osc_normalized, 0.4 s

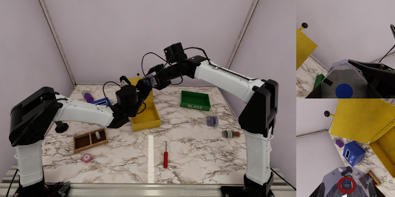R 422 -15 266, 45 65 -60, -41 -45 -79, 61. L 394 8 267, 95 -32 8, -20 -37 91, 58. Camera -163 4 643, 76 -1 -65, 0 -100 2

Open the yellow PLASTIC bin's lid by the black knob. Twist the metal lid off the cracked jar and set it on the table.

[0.006, 0.006, 0.003, 0.000, 0.000, 0.000, 0.58, 0.000, 0.002, 0.005, -0.014, 0.001, 0.006, 0.65]
